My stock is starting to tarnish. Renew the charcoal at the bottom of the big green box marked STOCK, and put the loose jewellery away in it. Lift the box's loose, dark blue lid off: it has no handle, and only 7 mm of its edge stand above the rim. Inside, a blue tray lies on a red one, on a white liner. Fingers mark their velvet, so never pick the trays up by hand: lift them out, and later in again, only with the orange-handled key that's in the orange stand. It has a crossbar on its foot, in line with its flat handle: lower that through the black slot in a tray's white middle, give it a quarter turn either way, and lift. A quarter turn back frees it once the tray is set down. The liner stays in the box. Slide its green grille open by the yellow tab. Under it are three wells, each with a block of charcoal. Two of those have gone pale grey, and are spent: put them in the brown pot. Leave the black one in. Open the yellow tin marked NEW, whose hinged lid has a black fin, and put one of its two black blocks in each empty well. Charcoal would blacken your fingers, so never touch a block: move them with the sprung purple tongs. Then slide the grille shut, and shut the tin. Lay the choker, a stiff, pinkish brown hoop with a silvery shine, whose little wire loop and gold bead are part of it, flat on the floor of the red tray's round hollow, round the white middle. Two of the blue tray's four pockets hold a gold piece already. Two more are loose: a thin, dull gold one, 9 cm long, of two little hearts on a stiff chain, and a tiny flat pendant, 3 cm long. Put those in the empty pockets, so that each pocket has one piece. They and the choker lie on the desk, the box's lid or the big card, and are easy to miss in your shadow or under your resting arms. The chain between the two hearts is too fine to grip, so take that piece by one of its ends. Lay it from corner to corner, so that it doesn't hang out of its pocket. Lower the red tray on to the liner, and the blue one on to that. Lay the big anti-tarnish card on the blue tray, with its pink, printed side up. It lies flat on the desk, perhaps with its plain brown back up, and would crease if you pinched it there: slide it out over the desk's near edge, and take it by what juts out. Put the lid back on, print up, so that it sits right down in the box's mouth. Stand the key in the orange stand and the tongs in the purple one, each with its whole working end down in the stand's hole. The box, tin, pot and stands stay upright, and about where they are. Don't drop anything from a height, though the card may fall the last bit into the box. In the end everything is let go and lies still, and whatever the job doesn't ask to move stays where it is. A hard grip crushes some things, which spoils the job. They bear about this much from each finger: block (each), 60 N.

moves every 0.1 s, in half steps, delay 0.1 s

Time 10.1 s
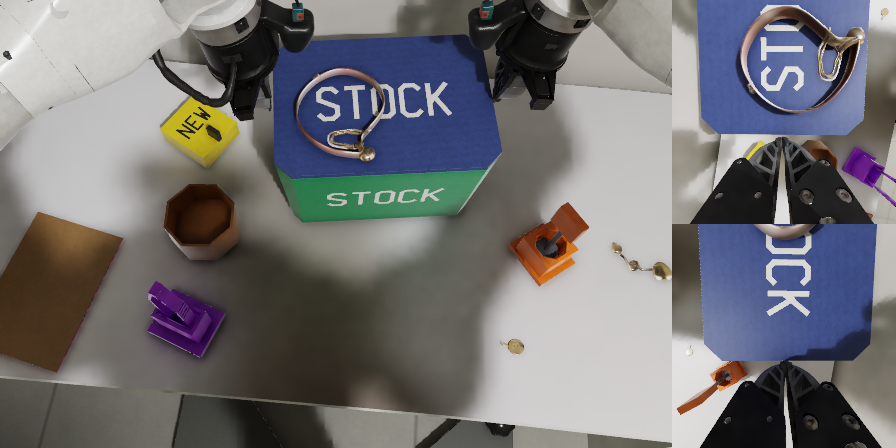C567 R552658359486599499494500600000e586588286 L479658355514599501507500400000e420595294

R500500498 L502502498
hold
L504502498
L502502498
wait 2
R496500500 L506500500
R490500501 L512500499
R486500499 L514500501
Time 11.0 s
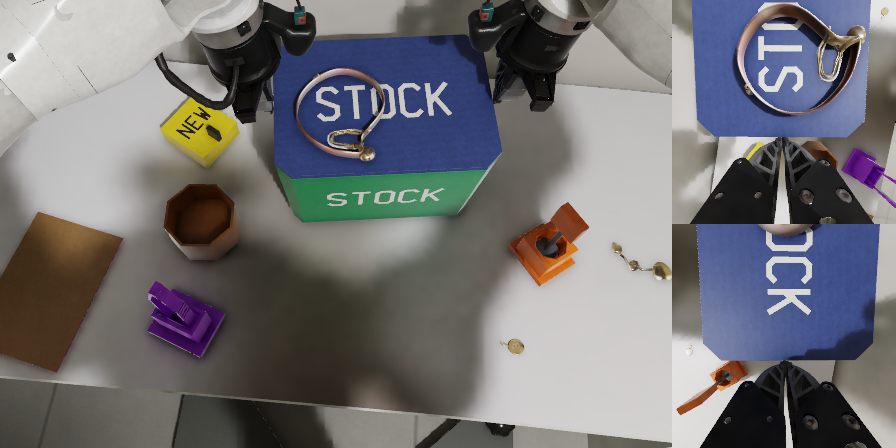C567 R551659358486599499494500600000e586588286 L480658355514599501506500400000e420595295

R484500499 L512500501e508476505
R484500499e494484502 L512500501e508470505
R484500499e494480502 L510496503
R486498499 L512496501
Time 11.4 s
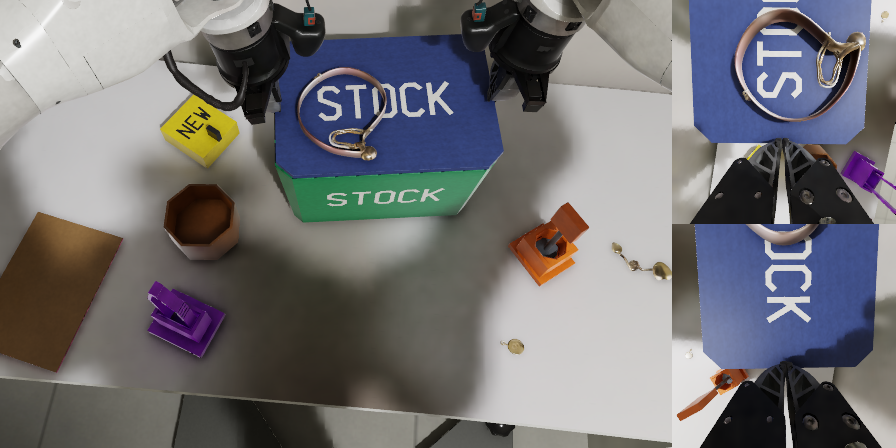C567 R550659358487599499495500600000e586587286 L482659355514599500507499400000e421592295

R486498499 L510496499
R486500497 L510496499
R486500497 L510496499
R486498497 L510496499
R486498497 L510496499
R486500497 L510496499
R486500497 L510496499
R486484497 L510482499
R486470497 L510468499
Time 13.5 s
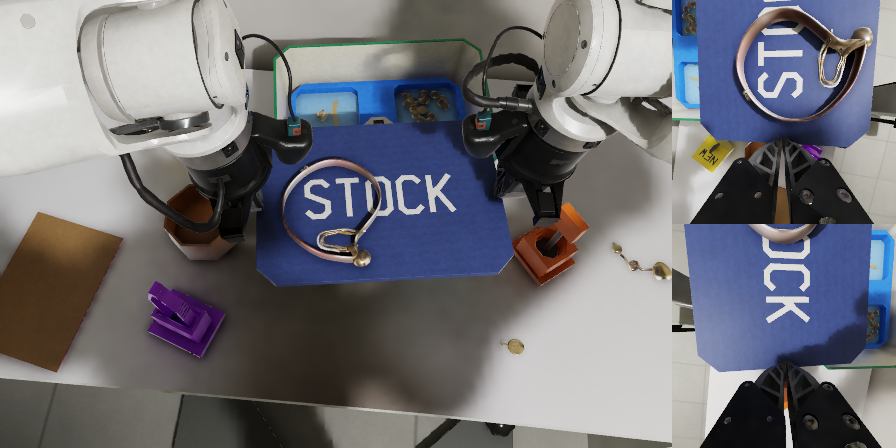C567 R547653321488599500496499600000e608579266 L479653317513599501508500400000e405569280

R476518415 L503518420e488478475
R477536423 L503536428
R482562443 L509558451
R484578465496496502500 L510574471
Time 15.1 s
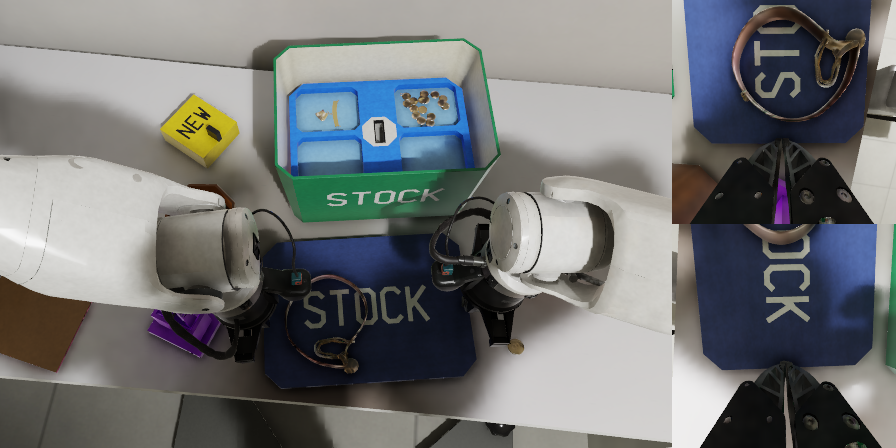C567 R545697304487599500496500600000e610599264 L477697299512599500506500400000e413580290

R486500495 L512496503
R486500495 L512496503
R486500495 L512496503
R486500495 L512496503
R486500495 L512498503
R486500495 L512498503
R498500496 L502496502
R512498495 L492496503
R520470493500496500514 L490480501
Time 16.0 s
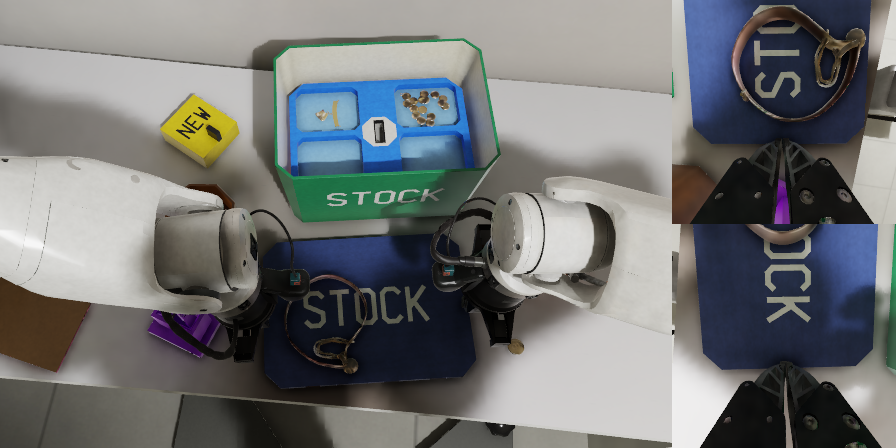C567 R546697303485599499494500600000e612597262 L477697300514599501506500400000e411579289

R524442492502498496506 L488468499
R546456469503494490517 L492462501
R573484445503490482514 L494462500
R568500439501492482520 L498478500e504472494
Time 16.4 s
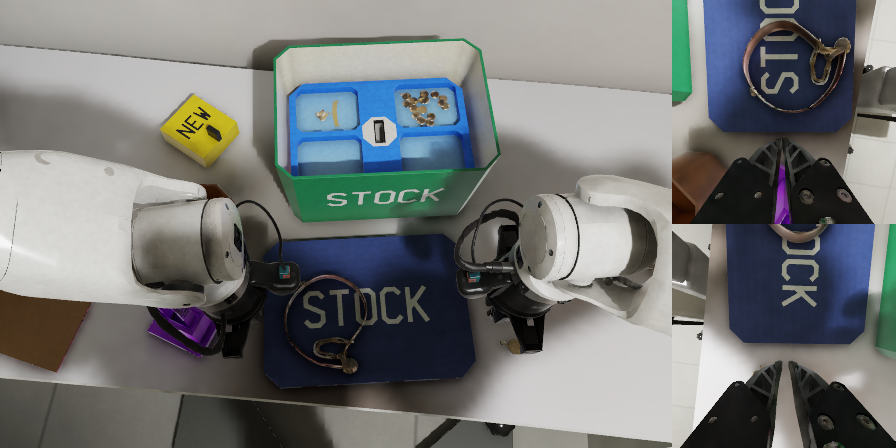C567 R554690298492600500491499600015e615593257 L475691300514599501506500400000e409576286

R553498452501492488513 L500494500e512478503
R528498474500496494507
R506500494
hold
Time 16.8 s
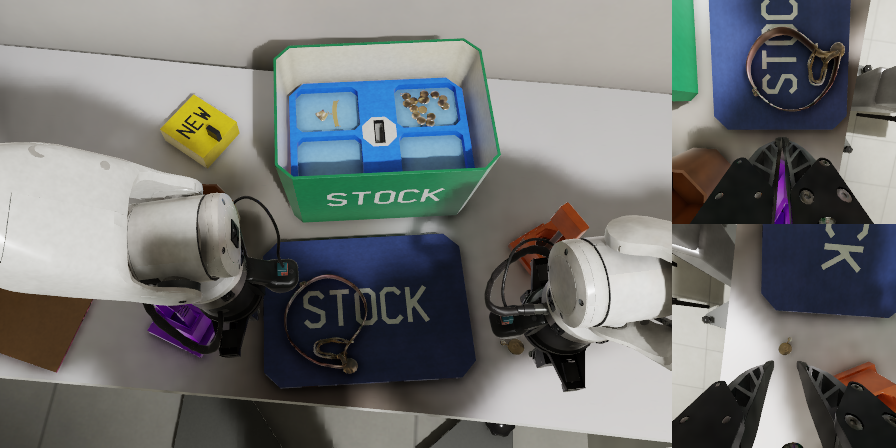C567 R563689290499600500487500599032e619591249 L475689300514599501506500400000e410572286

hold
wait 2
R494520498500504500500
R488540497500508500500
R490540495500506500500
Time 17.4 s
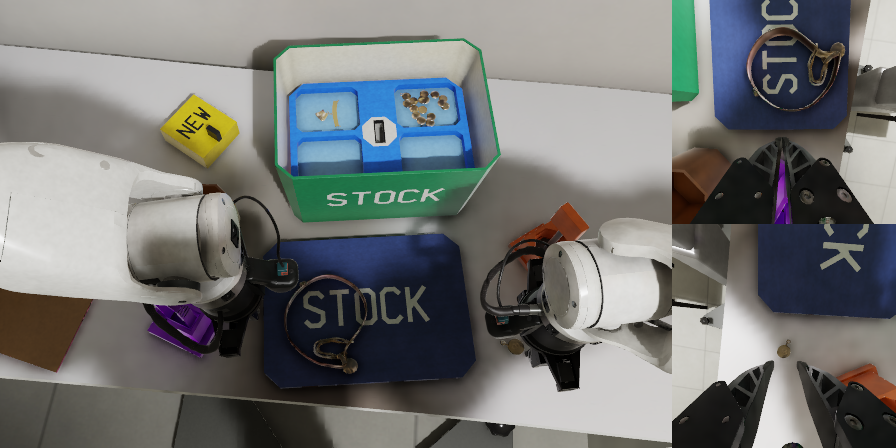C567 R562692291499600500489500599032e619592250 L475689300514599501506500400000e410572286

R492532497500504500500
R496526498
R500522498
R500512500498502500484
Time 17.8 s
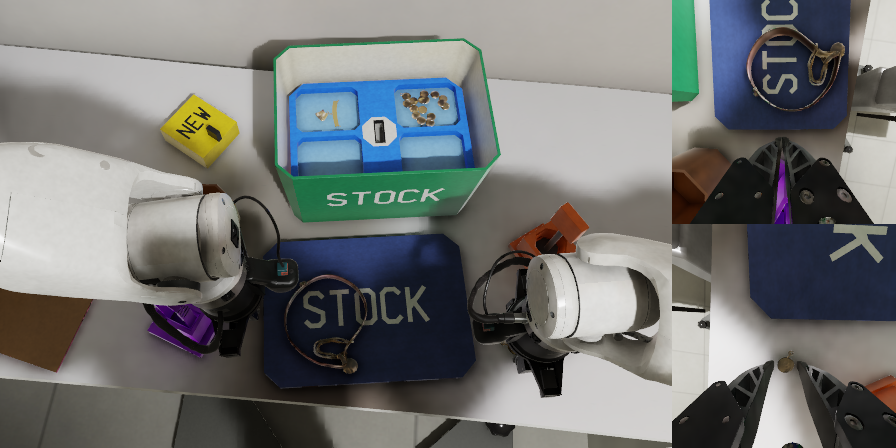C567 R561699290499600501492499600032e617595253 L475689300514599501506500400000e410572286

R500506500500500500484
R500502500500500500491
R502498500
hold
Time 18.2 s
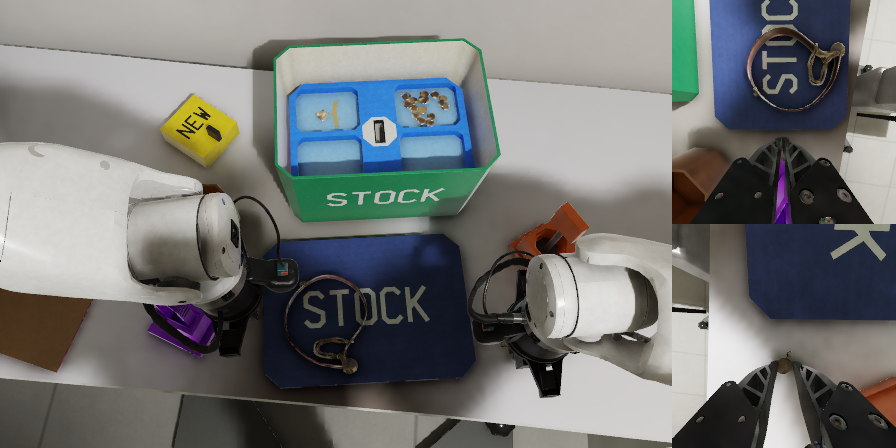C567 R560699290499600500493500600020e617595253 L475689300514599501506500400000e410572286

hold
R500500500500498500506
hold
hold
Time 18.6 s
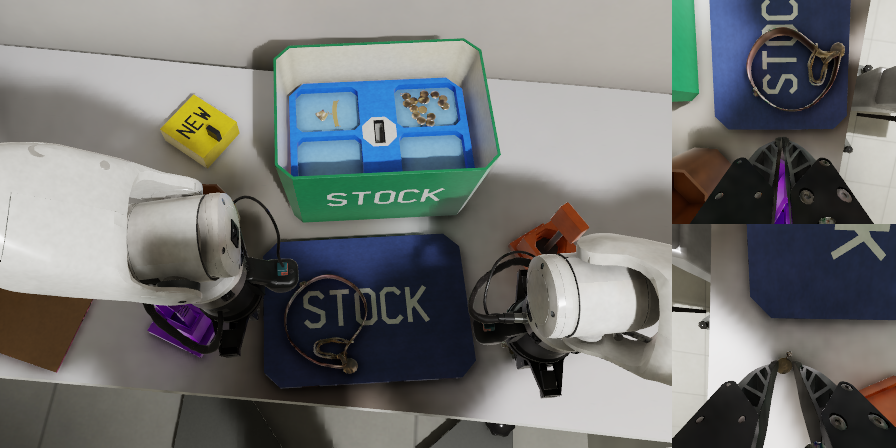C567 R561698290499600500492500600020e617595253 L475689300514599501506500400000e410572286

hold
R500482500
R500464500
R490446525502496500500
R481434543502490500500
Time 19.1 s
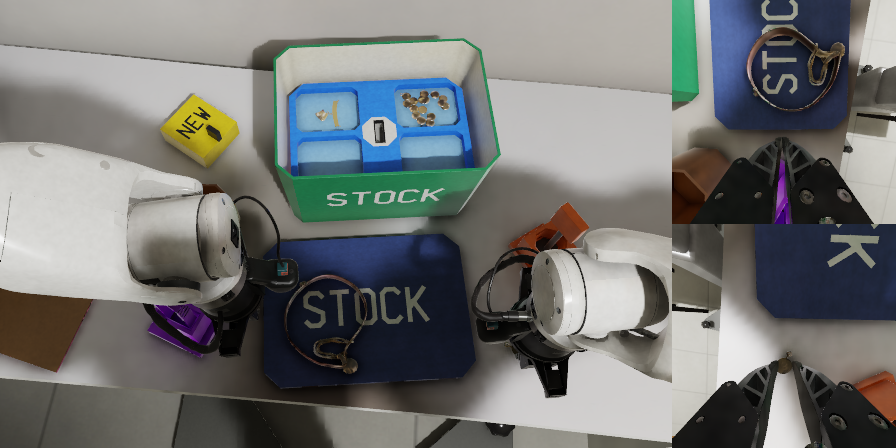C567 R560692290500600499491501600020e617592254 L475689300514599501506500400000e410572286

R471422570504482500500
R467416582502480500500
R464412591504480500500
R466412590504480500500
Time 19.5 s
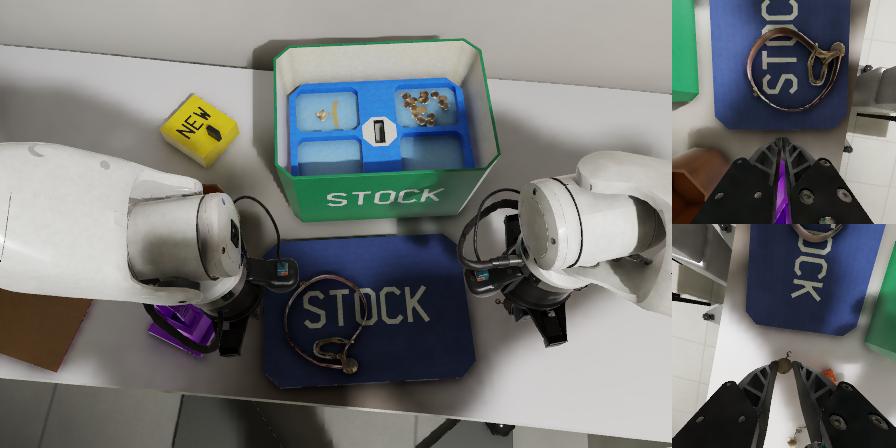C567 R554678302500600499479501598020e613586260 L475689300514599501506500400000e410572286

R464414587502480500500e461470549
R464414587504480500500e459470547
R464414587504480502500
R464412587502480502500
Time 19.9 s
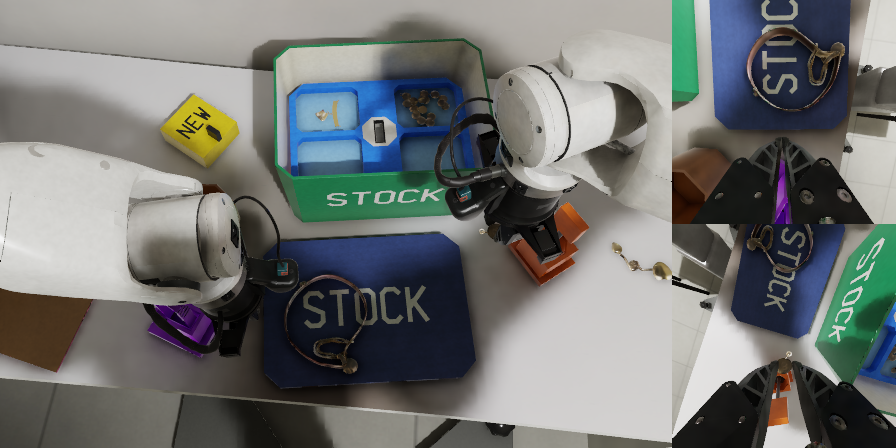C567 R547661319500600499463501593020e605579271 L475689300514599501506500400000e410572286

R462424593502478500500
R458436597502476500500
R460496589502478500500e425486549
R465548580502480502500e427510547
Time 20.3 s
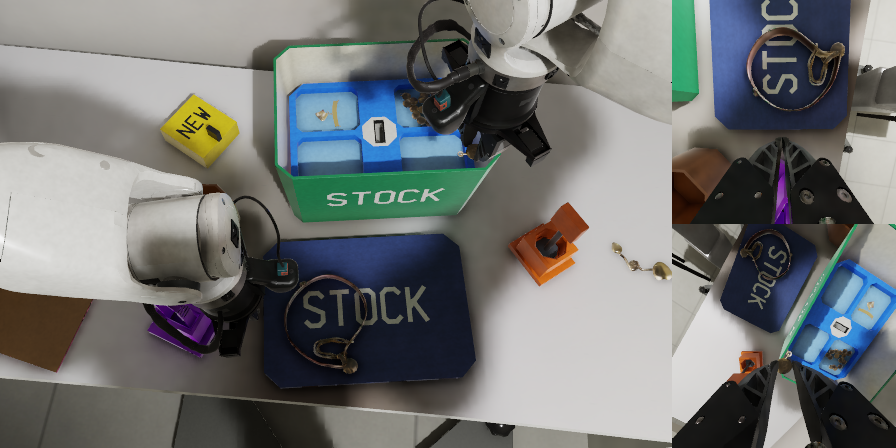C567 R539648337500600500447500585020e592574280 L475689300514599501506500400000e410572286

R482568555498484498500
R487562541498490498500
R491536523
R498514506
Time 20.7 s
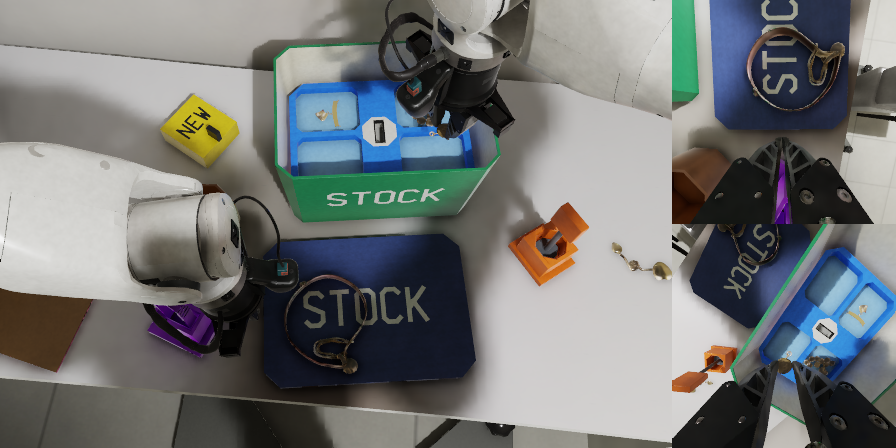C567 R534659348500600500438500578020e581577287 L475689300514599501506500400000e410572286

hold
hold
hold
R500522502
R502544502
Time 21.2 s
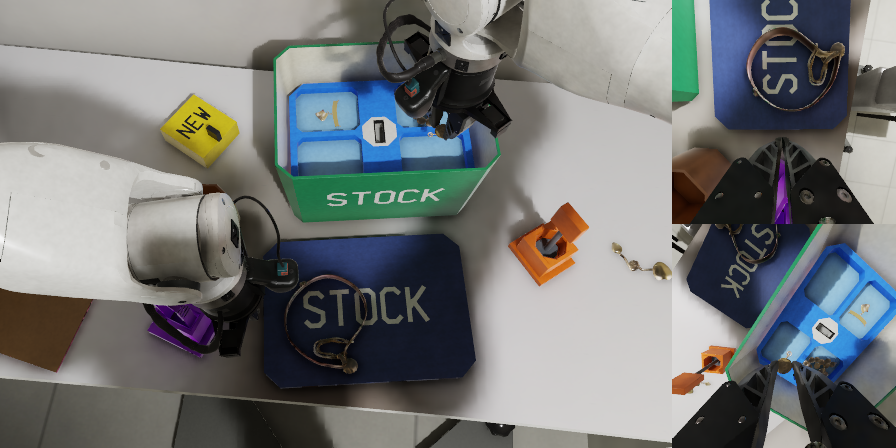C567 R534661349500600501438500578020e580579288 L475689300514599501506500400000e410572286

R502558498
R502560498
R502546498
R502534498
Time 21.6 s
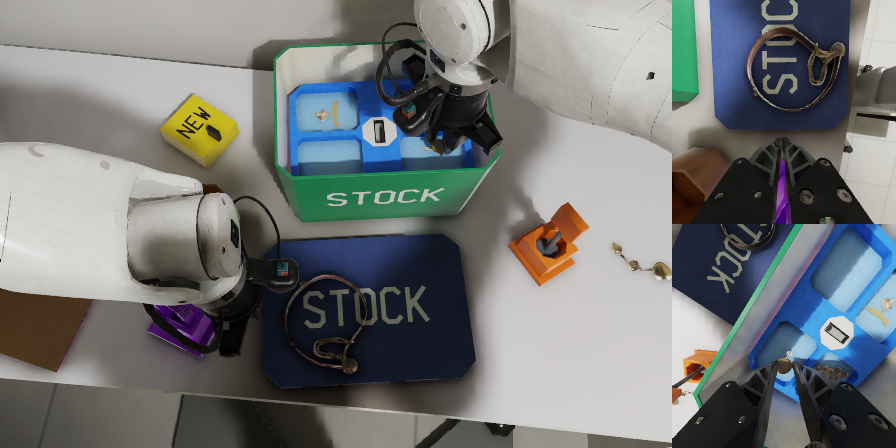C567 R534672349500600500438500578020e579584289 L475689300514599501506500400000e410572286

R500528500
R500528498
R500518498500500502514
R500506500500500502505
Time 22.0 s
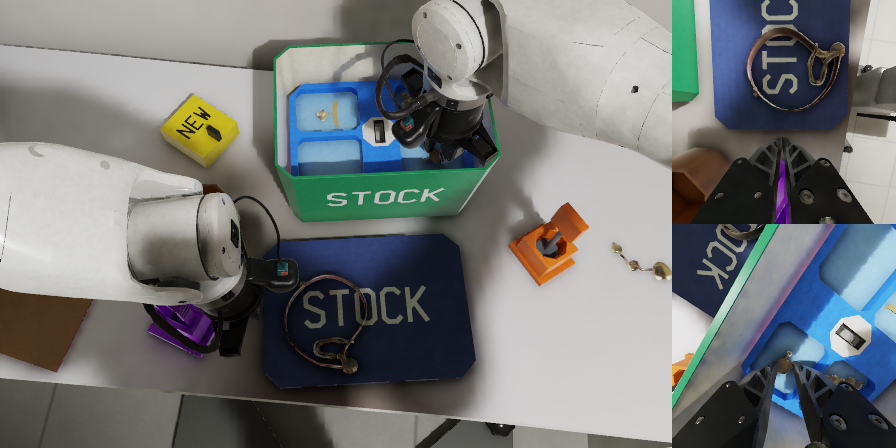C567 R534676349500600500438500578023e579586289 L475689300514599501506500400000e410572286

hold
hold
hold
hold
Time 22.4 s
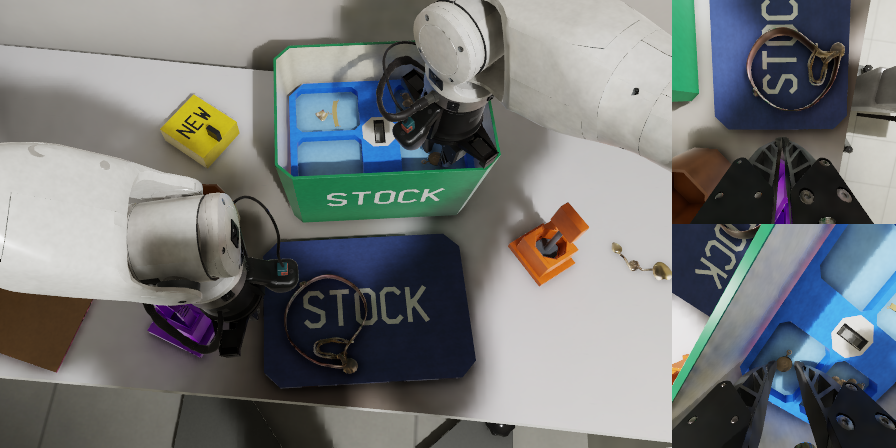C567 R535676349499600500438499578026e579586289 L475689300514599501506500400000e410572286

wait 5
R500474500
R500448500
R512422497502504500500
R526414492502508500500
R549400485502516500509
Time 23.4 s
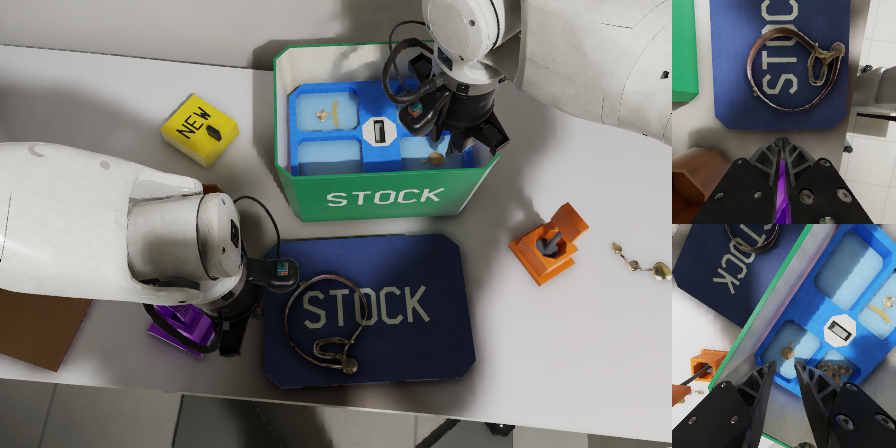C567 R537666348500600500439500579026e583581287 L475689300514599501506500400000e410572286

R565392476502520500509
R588422468502522500509
R600456461502524502505
R603510455500524500500
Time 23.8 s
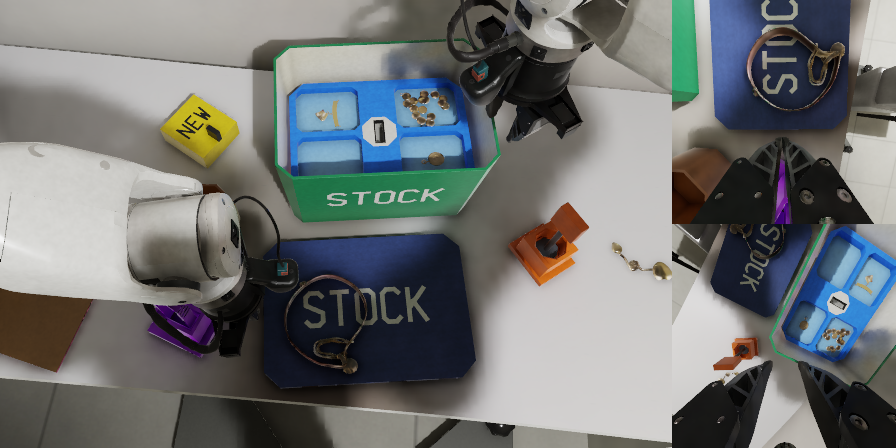C567 R552649342500600500452500588036e595573278 L475689300514599501506500400000e410572286

R599548457500522500500e558506444
R595568456498520500500e551514449
R597568457498520498500
R593570458498520498500
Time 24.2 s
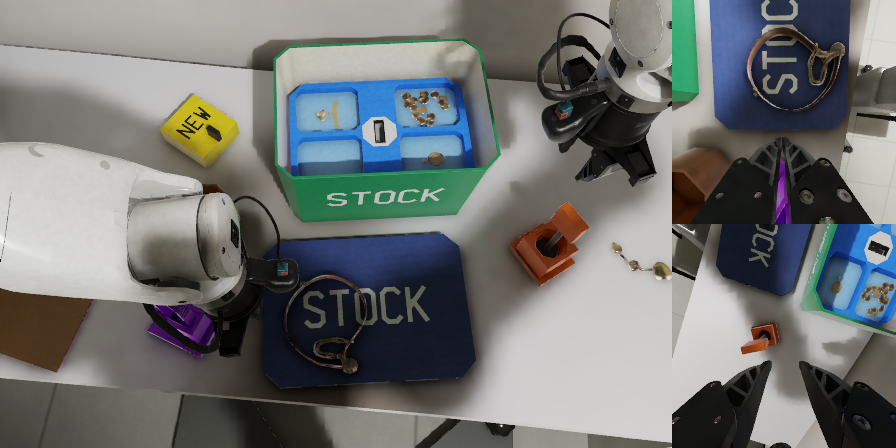C567 R573657334499600501467499594038e608575266 L475689300514599501506500400000e410572286

R593574456498520500500
R595572458498520500500
R595572456498520500500
R595572458500520500500
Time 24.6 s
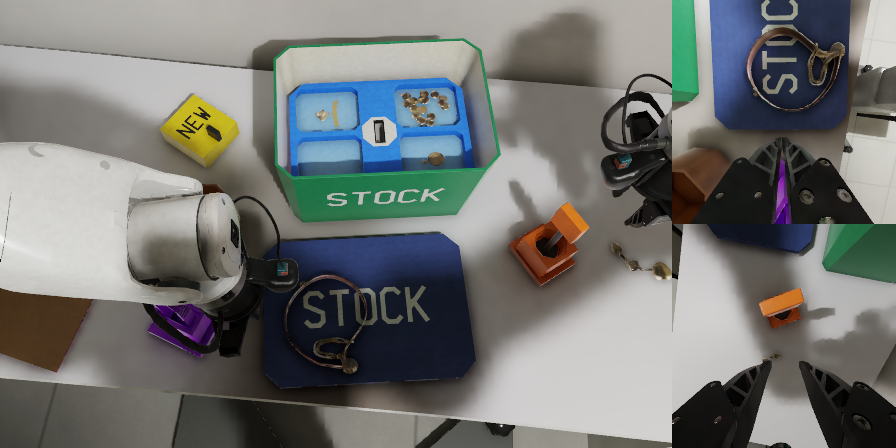C567 R595674325499600501482499598038e616582255 L475689300514599501506500400000e410572286

R595574456498520500500
R590568460498520498500
R584562462498518498500e512534471
R549536477498510500500e507524482
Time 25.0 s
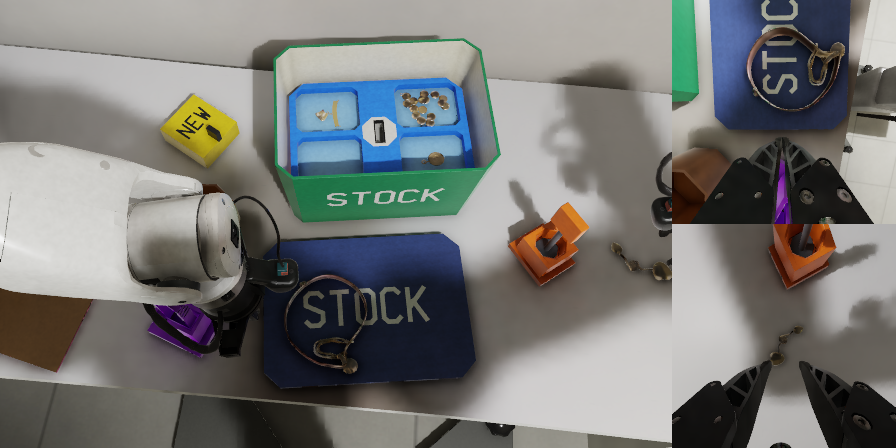C567 R613687318500600500496500600038e619586249 L475689300514599501506500400000e410572286

R513512491
R496498504
hold
hold
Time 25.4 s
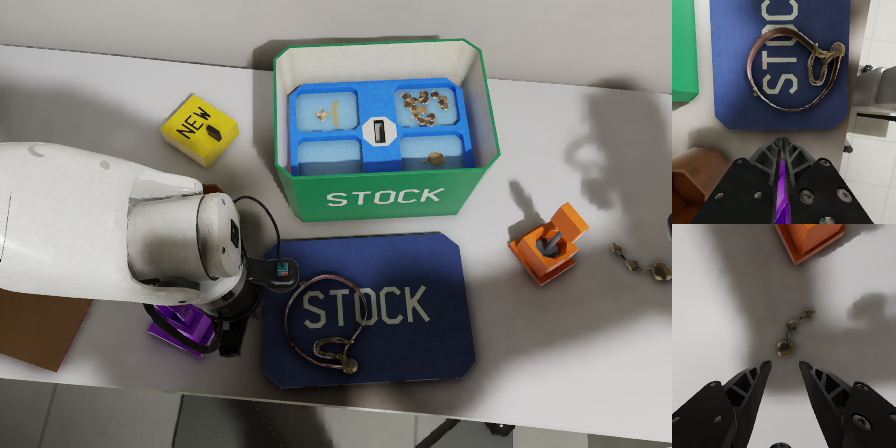C567 R616689316500600500498500600038e620589247 L475689300514599501506500400000e410572286

R492520503
R488540501502498500500
R492542495
R497536492
R500528496
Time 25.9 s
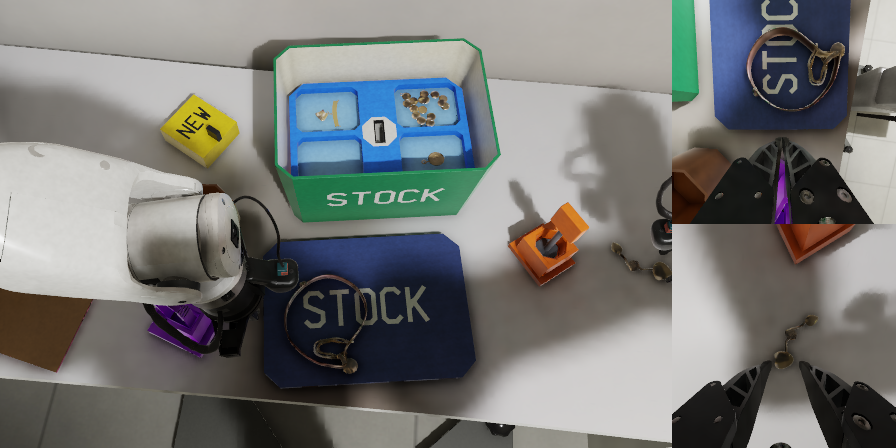C567 R613696317500600501496499600038e619591249 L475689300514599501506500400000e410572286

R500524496
R502514496498500500481
R502506496498498500481
R502502498498500498490
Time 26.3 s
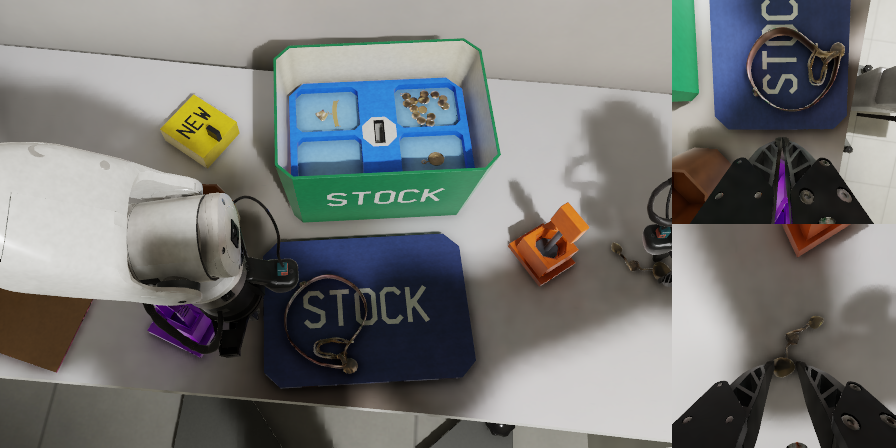C567 R613699317499600501496499600028e618592251 L475689300514599501506500400000e410572286

R502502496500500498494
R502502496500500500494
R502502496498500500494
R502502498498500500504
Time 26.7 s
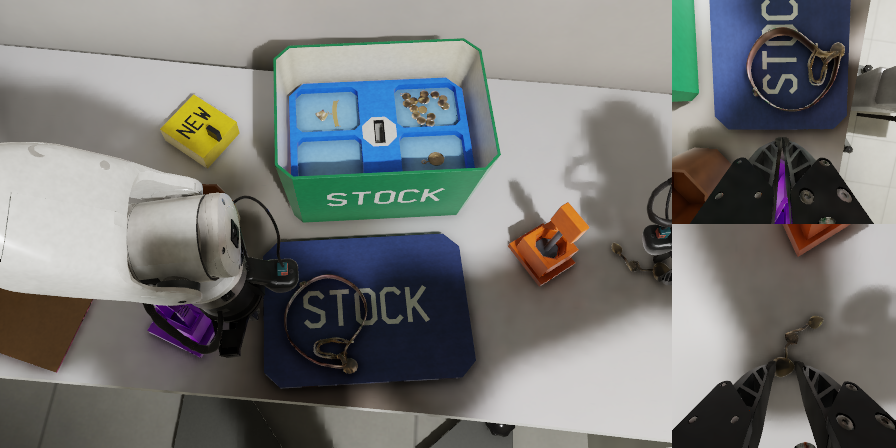C567 R613699317500600501496499600026e618592251 L475689300514599501506500400000e410572286

hold
hold
hold
R498482498
R498462498
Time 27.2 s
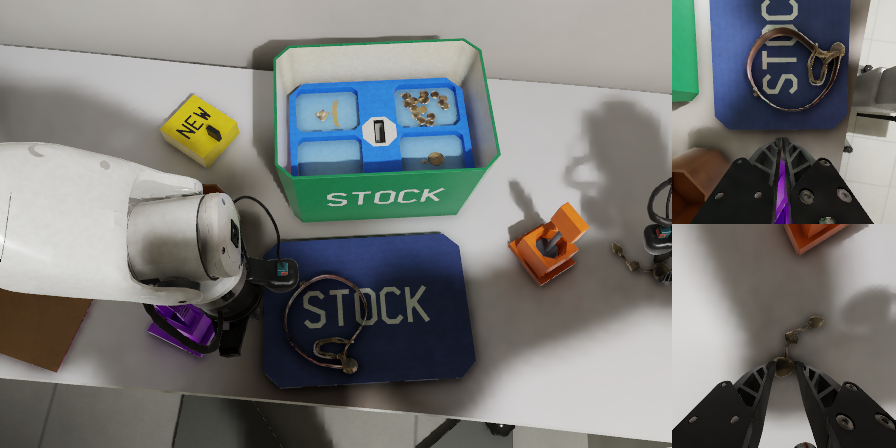C567 R613698316500600500496500600026e618591251 L475689300514599501506500400000e410572286

R474438524502488500500
R447426544504478500500
R422418561504470502500
R414416564504466500500
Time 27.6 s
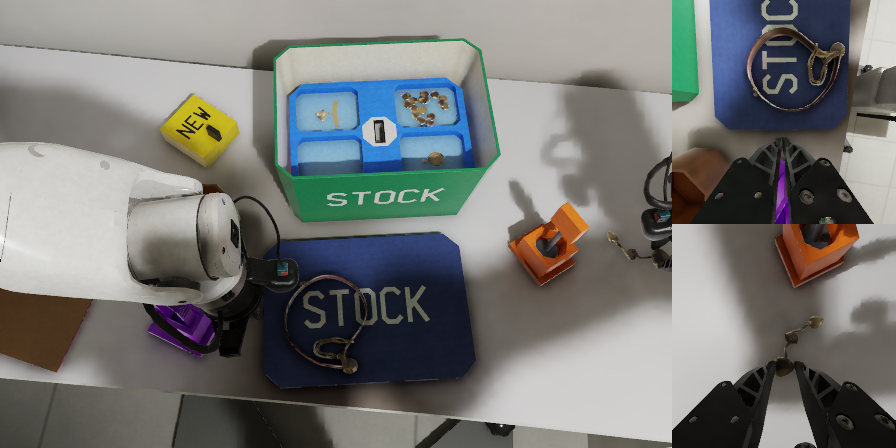C567 R607687320500600498486502599026e618588252 L475689300514599501506500400000e410572286

R410412566504464500500e477482544
R412412564504462502500e473484546
R410414564504464502500
R414414564502466500500
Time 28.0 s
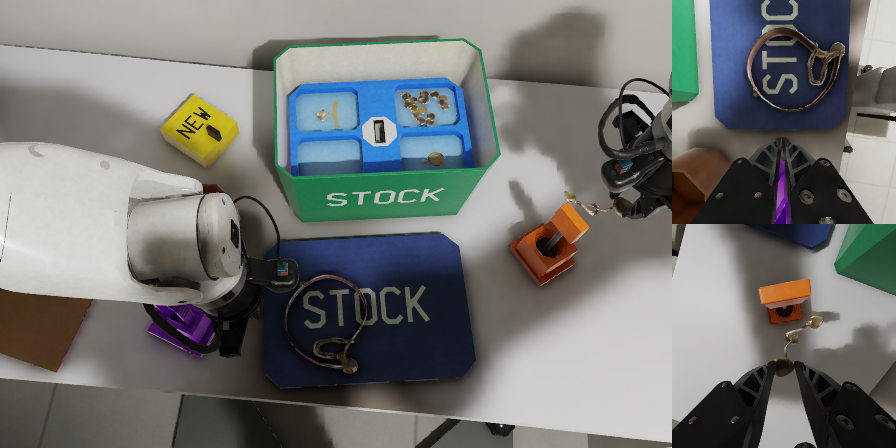C567 R589671331500600499461501592026e613584261 L475689300514599501506500400000e410572286

R412412566502466500500
R414412564504466502500
R408420560504464502500
R402426559504464500500
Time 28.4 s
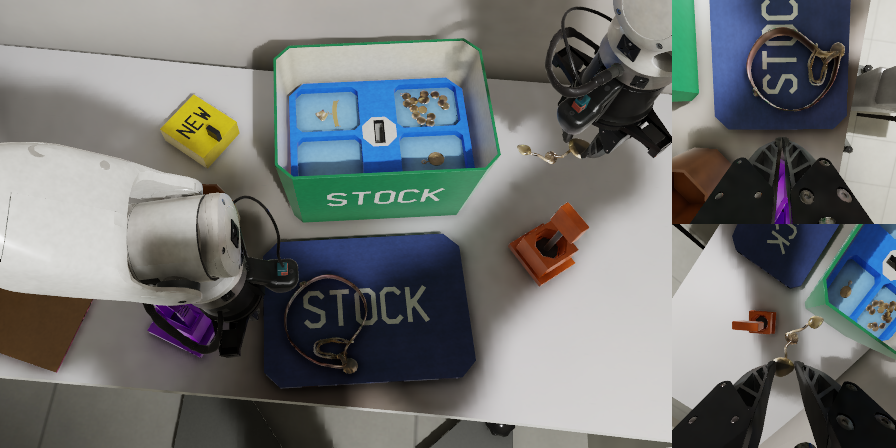C567 R568653344500600499436501576026e600577274 L475689300514599501506500400000e410572286

R389450545502462500500
R384472536502462502500e421472547
R383502520500464502500e425480541
R391516511502468498500
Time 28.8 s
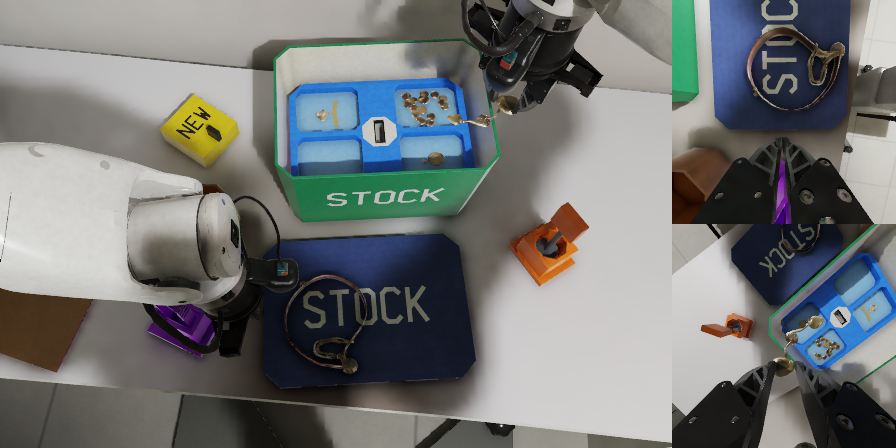C567 R547648351500600499419500558026e587574283 L475689300514599501506500400000e410572286

R388528503502468500500
R386534502500466500500
R384534502500468500500
R382534502500468502500
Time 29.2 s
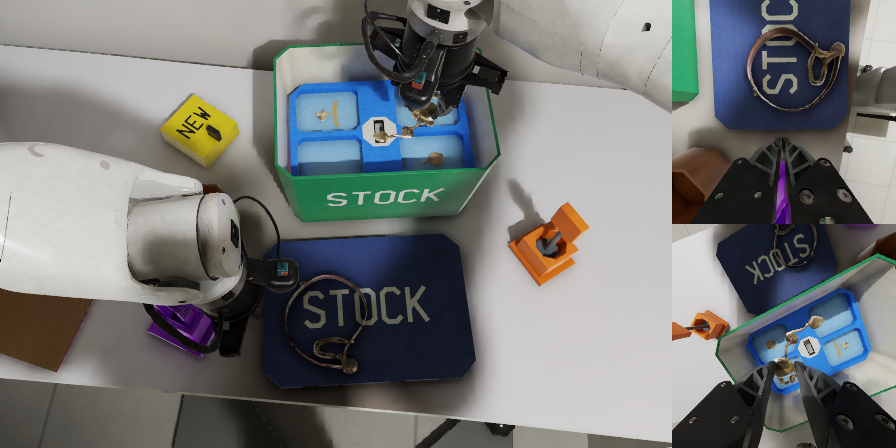C567 R524654352501600500407501537026e572576290 L475689300514599501506500400000e410572286

R396528503500470502500
R408526502500474502500
R448512503500488502500
R482502501e482494499
